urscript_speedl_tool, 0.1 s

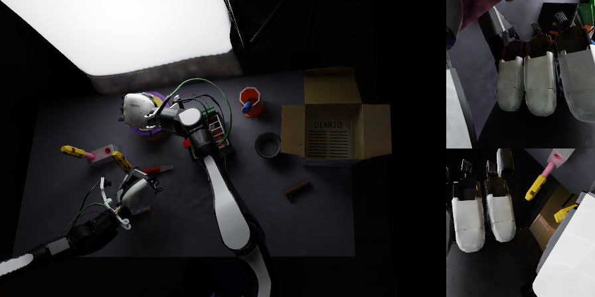R -381 741 289, -41 91 -8, 89 39 -22, 89, tips 35 131 69, 39 13 77, 22 73 5, 37 71 -9, 48 71 -25. L -445 797 99, -29 94 18, 87 18 46, 16, tips 44 -92 68, 44 -48 71, 22 -72 11, 34 -72 -3, 47 -70 -18. Camera 867, -19 96 22, 98 20 0

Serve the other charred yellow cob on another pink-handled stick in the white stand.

speedl(in_tool([0.000, 0.000, 0.000, 0.00, 0.00, 0.00]), a=5) # right
rq_move(0) # right
set_thumb([0.000, 0.000, 0.000]) # right
set_index([0.000, 0.000, 0.000]) # right
set_middle([0.000, 0.000, 0.000]) # right
set_ring([0.000, 0.000, 0.000]) # right
set_little([0.000, 0.000, 0.000]) # right
speedl(in_tool([0.118, -0.083, -0.019, -0.02, 0.45, -0.31]), a=5) # left
rq_move(255) # left
set_thumb([0.000, 0.000, 0.000]) # left
set_index([0.000, 0.000, 0.000]) # left
set_middle([0.000, 0.000, 0.000]) # left
set_ring([0.000, 0.000, 0.000]) # left
set_little([0.000, 0.000, 0.000]) # left
